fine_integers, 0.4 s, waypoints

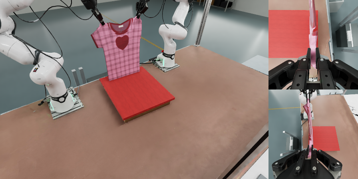R -27 -123 543, 7 42 -90, 99 -14 1, 12. L -11 148 545, -5 -44 -90, -99 10 1, 12. Camera 962 -546 878, -63 43 -65, 56 83 0
-2748,-12313,54333,-21232,-18557,-4885,1170,-1070,14773,54506,18518,-20537,4274,1168

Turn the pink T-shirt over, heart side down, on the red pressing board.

-4118,-11815,55797,-20843,-18707,-4883,3,-922,14824,55868,18414,-20709,4272,0
